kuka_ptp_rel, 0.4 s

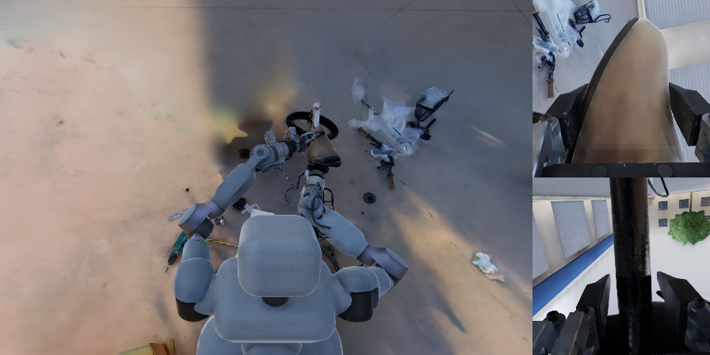R joints -37 53 -18 105 -137 1 -61, 645 -223 512, 97 -23 3, 23 97 4, 41. L joints 9 -79 18 -77 -128 20 -27, 666 -208 570, 51 -83 -22, -6 -29 96, 63. Camera -134 27 1565, 51 0 -86, 0 -100 1

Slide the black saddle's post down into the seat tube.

R: PTP_REL {A1 -2.71, A2 -1.36, A3 -0.63, A4 4.34, A5 -1.37, A6 0.10, A7 -2.73}
R: GRIP(41.8)
L: GRIP(23.7)
